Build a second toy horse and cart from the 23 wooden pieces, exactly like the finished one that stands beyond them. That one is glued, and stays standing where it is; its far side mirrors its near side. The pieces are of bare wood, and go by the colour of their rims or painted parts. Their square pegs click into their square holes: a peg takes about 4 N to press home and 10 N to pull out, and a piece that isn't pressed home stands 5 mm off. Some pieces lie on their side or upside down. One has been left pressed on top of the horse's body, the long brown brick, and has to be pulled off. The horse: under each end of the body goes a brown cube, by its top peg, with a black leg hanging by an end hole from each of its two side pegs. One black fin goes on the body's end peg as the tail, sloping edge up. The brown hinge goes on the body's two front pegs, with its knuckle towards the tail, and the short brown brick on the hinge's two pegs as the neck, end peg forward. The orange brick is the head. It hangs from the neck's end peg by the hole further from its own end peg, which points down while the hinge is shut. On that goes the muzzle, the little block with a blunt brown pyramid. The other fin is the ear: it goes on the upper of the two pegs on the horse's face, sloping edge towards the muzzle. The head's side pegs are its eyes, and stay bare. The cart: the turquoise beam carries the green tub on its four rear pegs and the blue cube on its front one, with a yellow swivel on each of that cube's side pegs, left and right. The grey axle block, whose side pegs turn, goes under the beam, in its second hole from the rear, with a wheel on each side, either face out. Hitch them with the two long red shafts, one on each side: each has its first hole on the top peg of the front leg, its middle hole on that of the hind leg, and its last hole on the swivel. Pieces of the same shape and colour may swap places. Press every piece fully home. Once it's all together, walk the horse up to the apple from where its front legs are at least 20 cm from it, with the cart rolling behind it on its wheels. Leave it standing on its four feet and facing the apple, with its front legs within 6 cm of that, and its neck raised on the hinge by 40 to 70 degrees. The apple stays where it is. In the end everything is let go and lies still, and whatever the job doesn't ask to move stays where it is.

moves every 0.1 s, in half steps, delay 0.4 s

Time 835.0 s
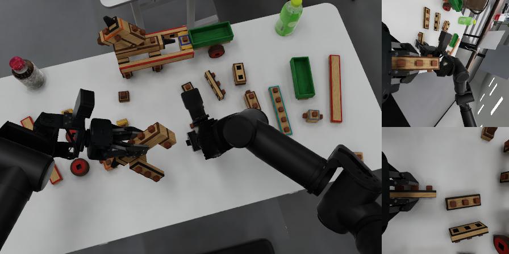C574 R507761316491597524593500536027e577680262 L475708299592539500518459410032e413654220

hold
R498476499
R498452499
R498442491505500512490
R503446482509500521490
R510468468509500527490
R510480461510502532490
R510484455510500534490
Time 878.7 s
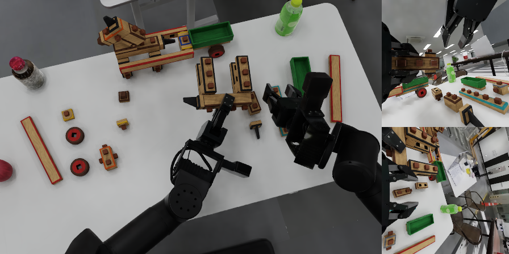C574 R557713336486557581598519504049e622687229 L527721332544501590481598508032e451688221

R562544502500506494500 L516496471489518501490
R574552501500508492500 L516492469489520503490
R550540497497506495500e506502479 L509494482493514502490
R548542498497504495500e503502480 L511492482496514501490
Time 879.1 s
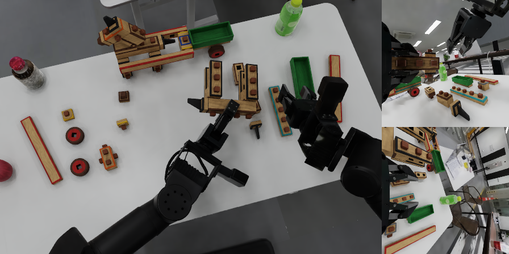C574 R567717337491556582598518499049e626686225 L529720327553507584480598504032e445686221

R556548500500504494500 L515494473491518502490
R569562497500506492500 L517492467489522503490
R547544496500504494500 L509492482493514502490
R545548495498504493500 L508494484493514502490
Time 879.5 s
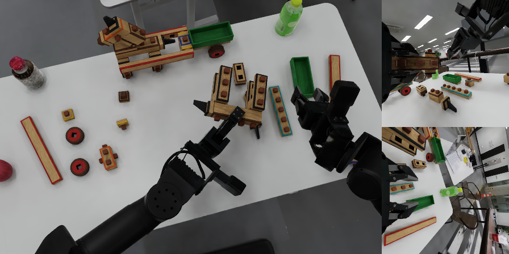C574 R578723339495555584599515496049e628685222 L532719322563514576479598500032e440683222

R552552499500502492500 L516496471489518503490
R563566496498504491500 L514492471489520503490
R543550495498502493500 L509492482494514500490
R543550495498502493500 L506494483493514502490
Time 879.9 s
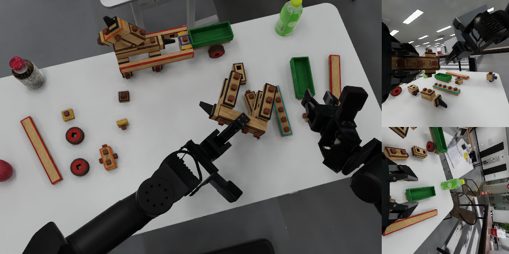C574 R587730339499553585599512494049e629685219 L535718317572519567477597497032e436679223

R550556497498502491500 L511498474489518503490
R555562496498502491500 L513494474491518504490
R538548496498502493500 L508496484493512502490
R532540496497502495500 L506498485493512502490
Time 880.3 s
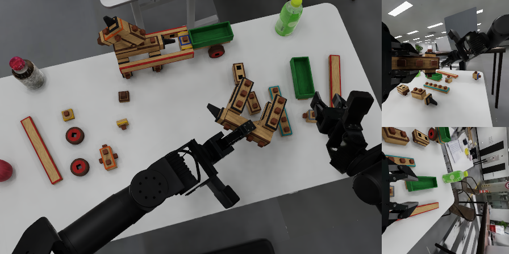C574 R596738340502552586599509493049e629685218 L539717311579524556475597493031e434676226

R530534497499502496500 L508498484493512502490
R530532495 L507496487496510501490
R522528495499500496500 L507498489496508501490
R519524497 L504500491496506501490
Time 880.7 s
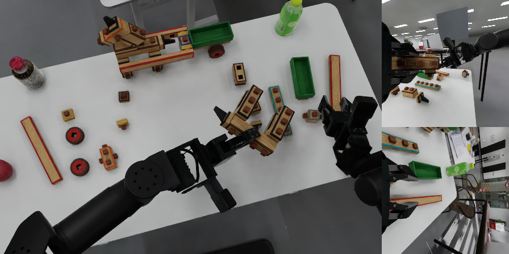C574 R604746341505551586600504492049e628686218 L541716306585529545473596490032e434673228

R516524494 L504498493498506501490
R516522496 L504500493498506501490
R516522496497502495500 L504498493
R516520496 L504500493496504501490
